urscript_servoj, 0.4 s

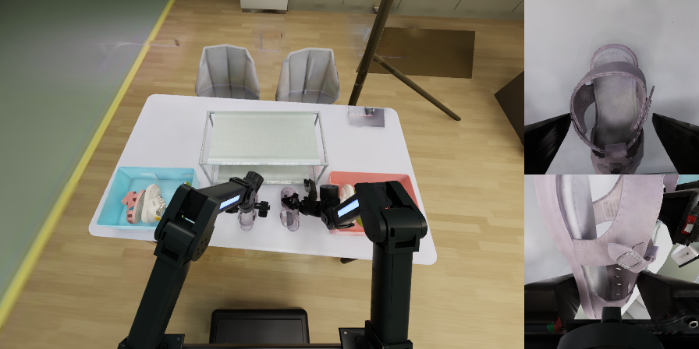R joints 5 140 58 33 -41 29, 421 -110 75, 42 69 -59, 1 64 77, 52. L joints -26 147 96 -32 -2 -18, 396 49 45, 3 -2 -100, 15 99 -1, 83. Camera 151 -1 859, 45 -1 -89, -2 -100 0
servoj([0.0806, 2.4410, 1.0186, 0.5798, -0.7095, 0.5050]) # right
rq_move(97) # right
servoj([-0.4494, 2.5651, 1.6672, -0.5594, -0.0309, -0.3204]) # left
rq_move(4) # left

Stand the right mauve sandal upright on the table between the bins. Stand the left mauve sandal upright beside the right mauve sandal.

servoj([0.1589, 2.4729, 1.0600, 0.6349, -0.6450, 0.5750]) # right
rq_move(221) # right
servoj([-0.4646, 2.3229, 1.4728, -0.5273, -0.0498, -0.3284]) # left
rq_move(0) # left
